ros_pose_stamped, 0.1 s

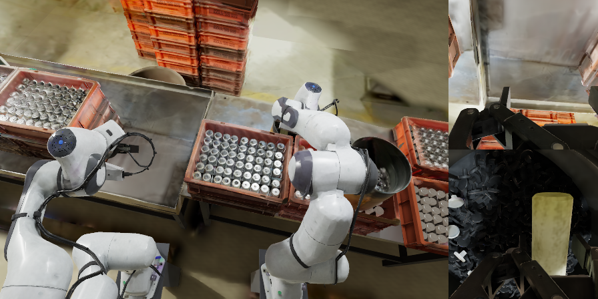R 628 -320 140, 3 10 -99, 24 97 10, 55. L 347 352 388, 46 -1 -89, 1 100 -1, 88. Camera -84 -37 1192, 49 1 -87, 6 -100 1
right_pose: {position: {x: 0.6281, y: -0.3203, z: 0.1404}, orientation: {x: 0.120, y: 0.991, z: 0.051, w: 0.007}}
right_gripper: {position: 0.0548}
left_pose: {position: {x: 0.3474, y: 0.3523, z: 0.3881}, orientation: {x: 0.006, y: 0.972, z: -0.004, w: 0.235}}
left_gripper: {position: 0.0884}

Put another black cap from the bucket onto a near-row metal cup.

right_pose: {position: {x: 0.6287, y: -0.3214, z: 0.1450}, orientation: {x: 0.121, y: 0.991, z: 0.051, w: 0.006}}
right_gripper: {position: 0.0543}
